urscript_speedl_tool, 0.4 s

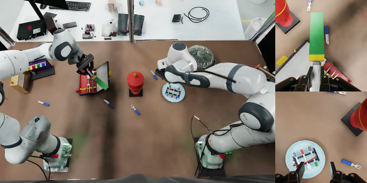R 204 988 564, -3 100 -1, -77 -2 64, 55. L -333 970 605, 27 94 -21, -65 2 -76, 18. Camera 1208, 0 90 44, 100 0 0

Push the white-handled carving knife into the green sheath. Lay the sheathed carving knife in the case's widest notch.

speedl(in_tool([-0.153, -0.108, 0.171, 0.05, -0.04, -0.50]), a=5) # right
rq_move(97) # right
speedl(in_tool([-0.212, 0.007, 0.048, -0.30, 0.06, 0.69]), a=5) # left
rq_move(254) # left
